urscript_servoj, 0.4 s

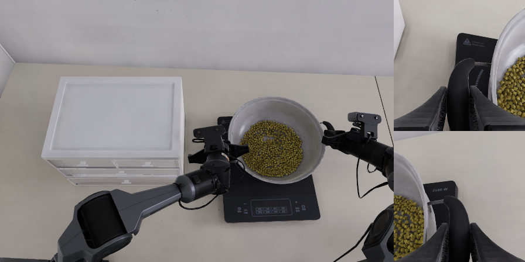R joints -22 99 -57 64 42 -76, 400 -374 145, 65 31 -69, 12 -94 -31, 20. L joints -62 115 -82 50 45 -103, 354 -47 137, 67 -6 -74, 14 -97 21, 21. Camera 3 2 935, 44 2 -90, 5 -100 0
servoj([-0.3834, 1.7266, -0.9885, 1.1250, 0.7398, -1.3301]) # right
rq_move(204) # right
servoj([-1.0761, 2.0064, -1.4336, 0.8750, 0.7783, -1.7993]) # left
rq_move(201) # left

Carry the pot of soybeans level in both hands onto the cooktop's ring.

servoj([-0.3735, 1.7675, -0.9510, 1.2105, 0.7139, -1.4120]) # right
rq_move(255) # right
servoj([-1.0771, 2.0339, -1.3975, 0.9630, 0.7841, -1.8818]) # left
rq_move(255) # left
